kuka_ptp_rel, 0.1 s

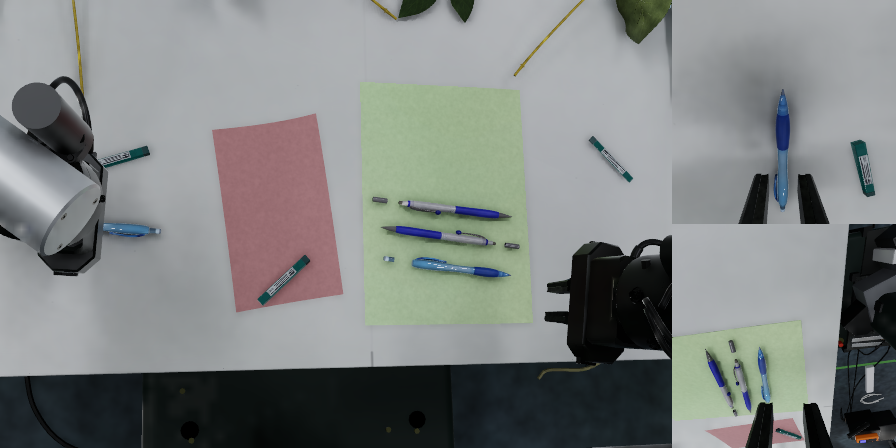R joints 0 -43 23 -129 -36 79 47, 168 -186 110, 3 22 -97, -99 12 0, 22. L joints -33 65 -53 -93 62 51 -33, 260 311 40, -1 -10 -99, 100 -7 0, 21. Camera 142 201 860, 14 -19 -97, -1 -98 19

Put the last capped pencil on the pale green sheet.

R: GRIP(22.4)
L: PTP_REL {A1 -0.08, A2 -0.71, A3 -0.20, A4 0.98, A5 -0.16, A6 -0.28, A7 0.32}
L: GRIP(22.4)
